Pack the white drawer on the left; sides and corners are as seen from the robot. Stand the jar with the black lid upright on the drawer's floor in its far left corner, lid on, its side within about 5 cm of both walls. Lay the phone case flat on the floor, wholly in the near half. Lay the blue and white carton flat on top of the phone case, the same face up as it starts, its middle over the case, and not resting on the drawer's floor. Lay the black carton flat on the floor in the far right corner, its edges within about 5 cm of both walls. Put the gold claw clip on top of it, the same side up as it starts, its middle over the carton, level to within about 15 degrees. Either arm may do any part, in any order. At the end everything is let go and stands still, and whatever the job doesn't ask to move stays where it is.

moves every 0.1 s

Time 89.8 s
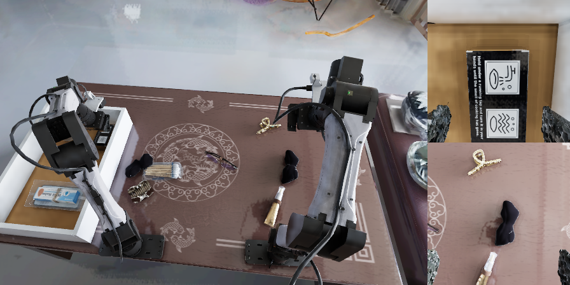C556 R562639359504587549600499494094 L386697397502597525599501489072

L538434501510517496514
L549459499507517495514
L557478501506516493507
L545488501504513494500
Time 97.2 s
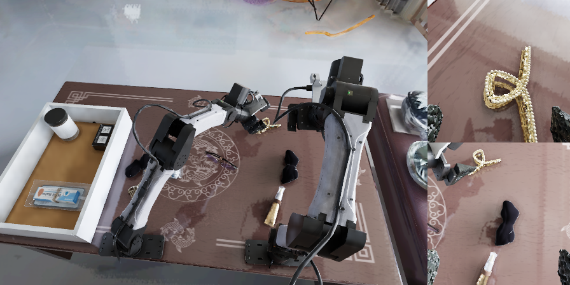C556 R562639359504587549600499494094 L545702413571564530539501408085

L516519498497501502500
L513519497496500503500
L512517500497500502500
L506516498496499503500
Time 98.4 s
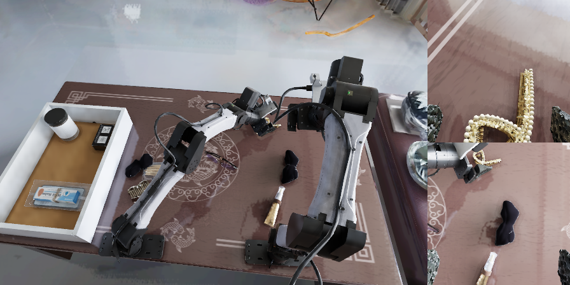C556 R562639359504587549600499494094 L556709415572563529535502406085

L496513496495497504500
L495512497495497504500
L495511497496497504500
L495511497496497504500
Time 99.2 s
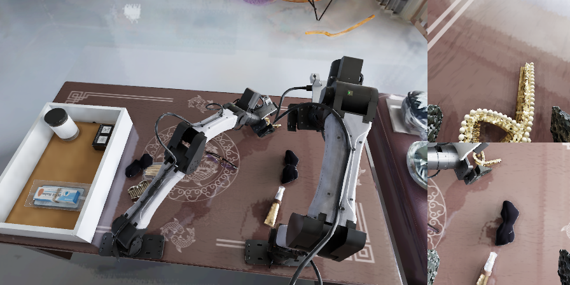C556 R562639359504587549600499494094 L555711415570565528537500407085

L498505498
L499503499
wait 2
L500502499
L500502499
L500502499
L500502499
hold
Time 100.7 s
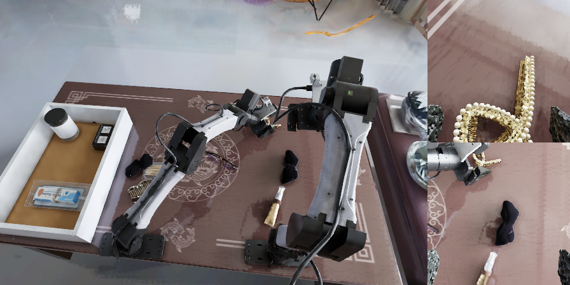C556 R562639359504587549600499494094 L554712414569566528538499407083

L500499501500500500492
L500499501500500500492
L500499501500500500492
L501499500500500500492
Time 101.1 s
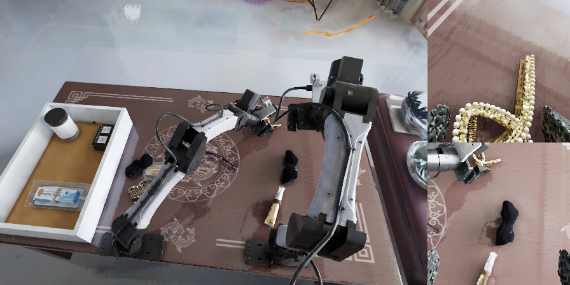C556 R562639359504587549600499494094 L554713414569567527538499407072

L501498501501500499492
L501497501501500499492
L501497501501500499492
L501496501501500499492
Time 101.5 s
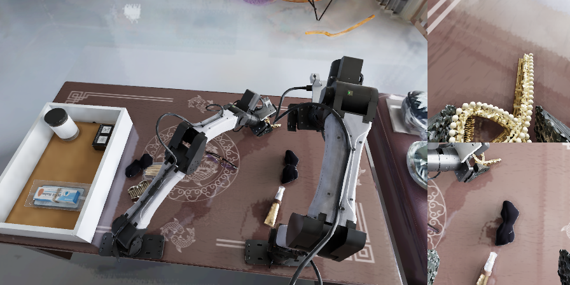C556 R562639359504587549600499494094 L554713414569567527538499407060

L501496501501500499492
L501496501501500499492
L501497501501500499492
L501497501501500499492
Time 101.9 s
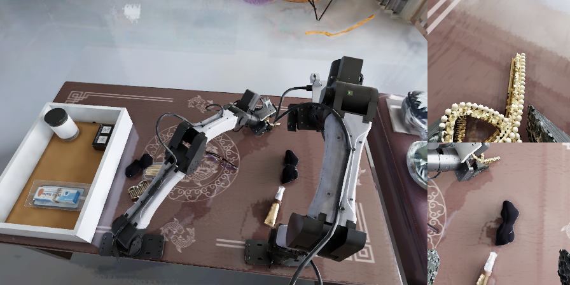C556 R562639359504587549600499494094 L554713414569567527538499407050

L501497501501500499492
L500497501501500499495
L500497500500500500495
L500497500500500500506
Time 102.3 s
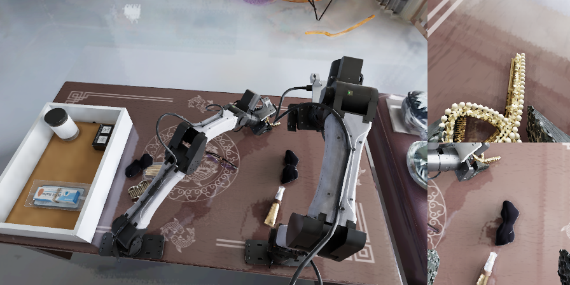C556 R562639359504587549600499494094 L554713414570566528538499407050

L500497500
L500498500
L500498500
L500498500
L500498500
L500497500
L500498500
L500498500
L500498500
L500498500
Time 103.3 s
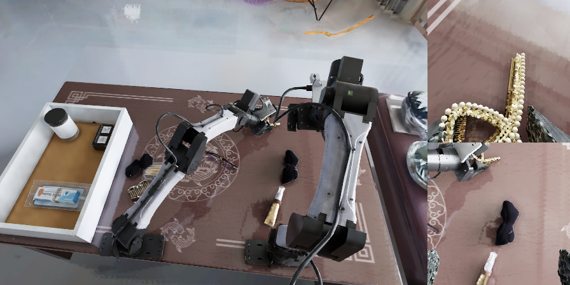C556 R562639359504587549600499494094 L554713414569567527538499407050

L500497501
L501497501
L500483501
L500469501
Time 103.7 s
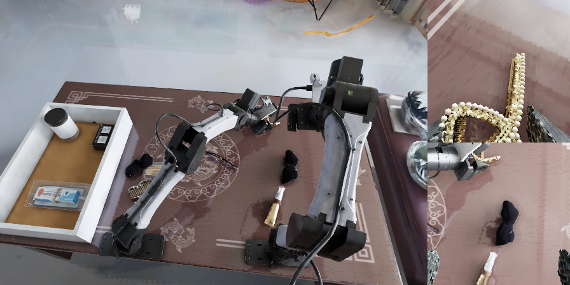C556 R562639359504587549600499494094 L554711414569567527538499407050

L482460499501495500500
L465453498501491500500
L451459497500489500500
L452453506505488496500
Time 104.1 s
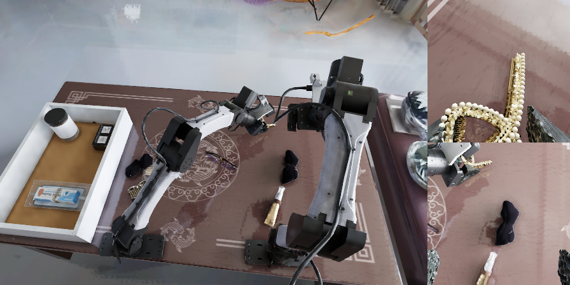C556 R562639359504587549600499494094 L546706408565572526542496409050

L451456515507487494500
L462468516507489495500
L463475513506490496500
L462478508506491496500
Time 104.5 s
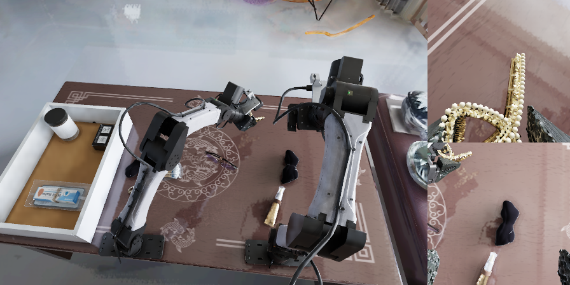C556 R562639359504587549600499494094 L534700410563570534550497413050

L454478504505491496500
L462474508506492496500
L462470511507492495500
L461471509507492495500
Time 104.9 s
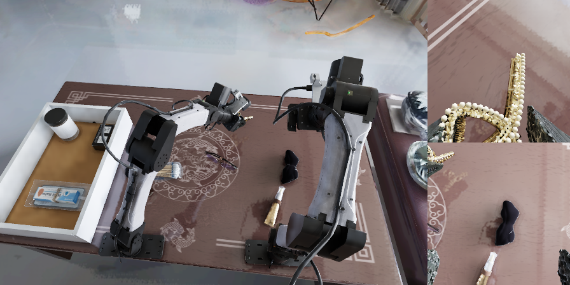C556 R562639359504587549600499494094 L522698409560570538555497417050

L453476504505491496500
L462478505505492497500
L462477506506491496500
L460478504506491497500
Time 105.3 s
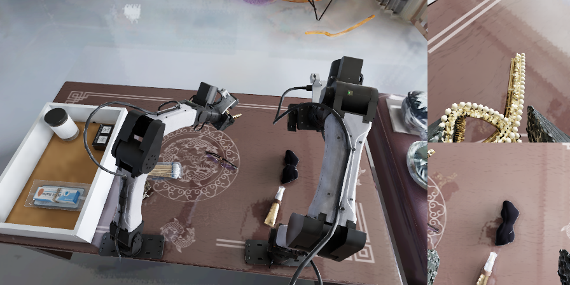C556 R562639359504587549600499494094 L511696409558570542561497421050

L452480501505490497500
L460480504505491497500
L460480505506491497500
L459481503506491498500
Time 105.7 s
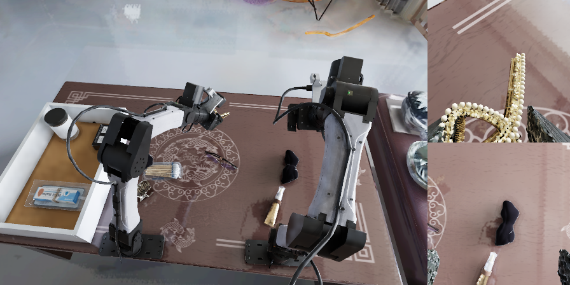C556 R562639359504587549600499494094 L499693408555569547567498426050

L452483500505490498500
L460483502505492498500
L459482502505492498500
L459484500505492498500
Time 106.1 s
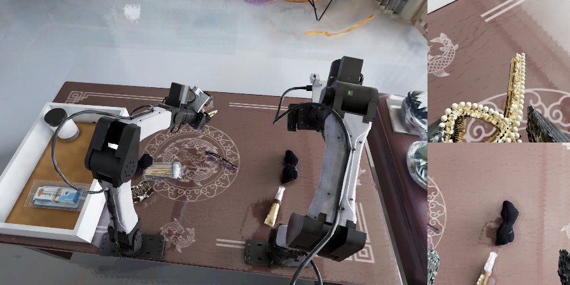C556 R562639359504587549600499494094 L487691408551569552573498432050

L452486497504491499500
L461486498505493499500
L462485498505494499500
L461487495504494499500
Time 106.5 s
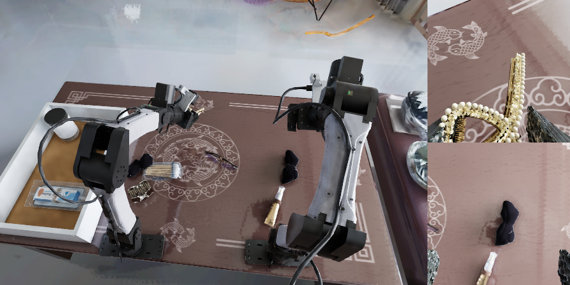C556 R562639359504587549600499494094 L475688408546568557579498439050

L454489493503493499500
L462490494503495499500
L464490492503496499500
L463492490502496499500
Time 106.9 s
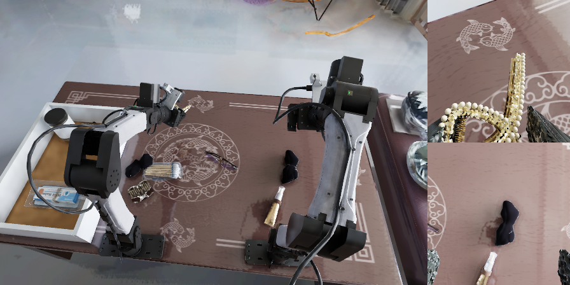C556 R562639359504587549600499494094 L463685408541567562584499446050

L456493488501495500500
L464494489501496500500
L465494488501496500500
L465496486500496499500
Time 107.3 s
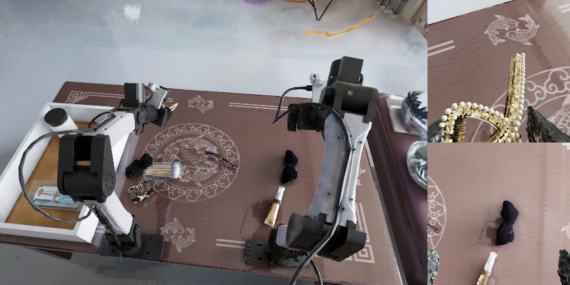C556 R562639359504587549600499494094 L451683408536566566588500452050

L457496485500495499500
L465497486500496500500
L467496486500497500500
L467496485500497499500
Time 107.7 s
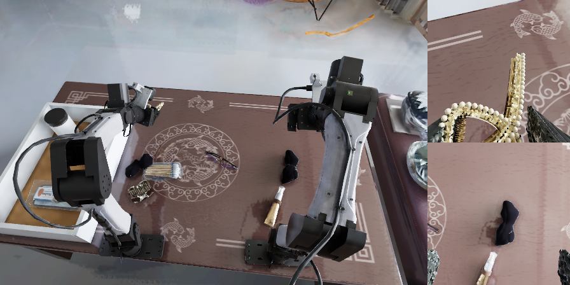C556 R562639359504587549600499494094 L439682407531566568591500459050

L460496485500495499500
L467495487501496499500
L469494487501497500500
L469494487501497500500
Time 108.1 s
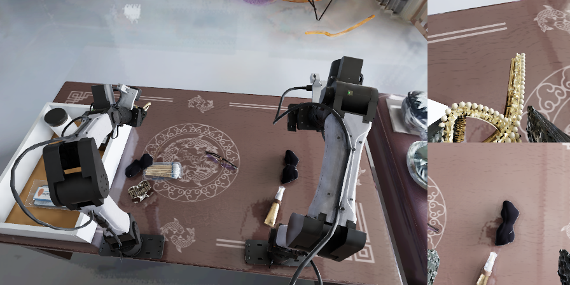C556 R562639359504587549600499494094 L426681405526567570594499466050

L461492487501495500500
L467490490502496500500
L469487491502497500500
L468484493503497500500
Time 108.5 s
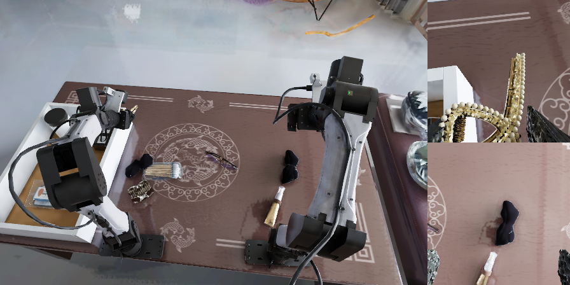C556 R562639359504587549600499494094 L415682402520568570596498474050

L459482494504495500500
L467485495503496500500
L469489495502497500500
L468491495502497499500
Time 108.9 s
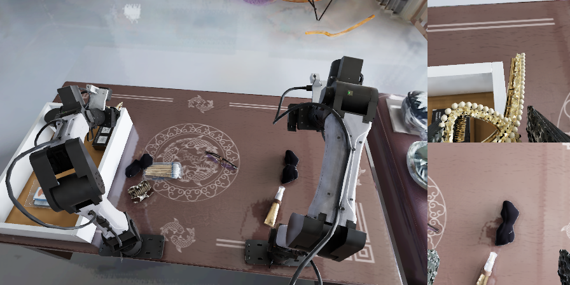C556 R562639359504587549600499494094 L403677402514566573598500481050

L460493494501495499500
L467499495500496499500
L473514495499497498500
L477527495499497498500
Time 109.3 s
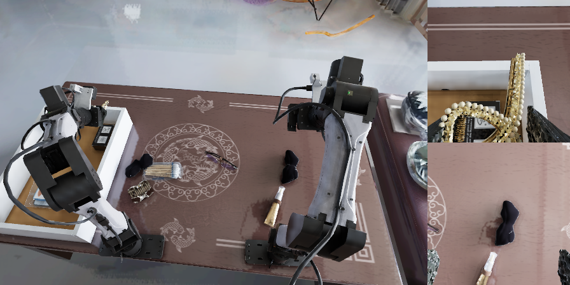C556 R562639359504587549600499494094 L392676400509566575599500488050

L475533496499497498500
L480541496501497499500
L490546497
L499547497502500500500
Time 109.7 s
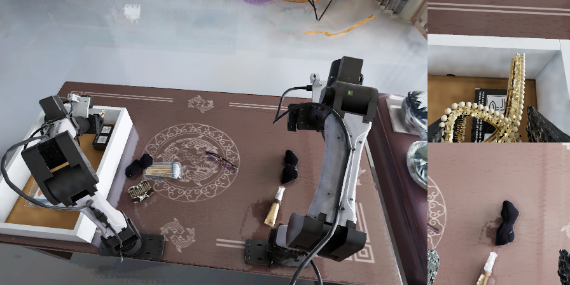C556 R562639359504587549600499494094 L387687399507568573600498492050

L499535500
L497526501503500501500
L497521502504500501500
L498523500
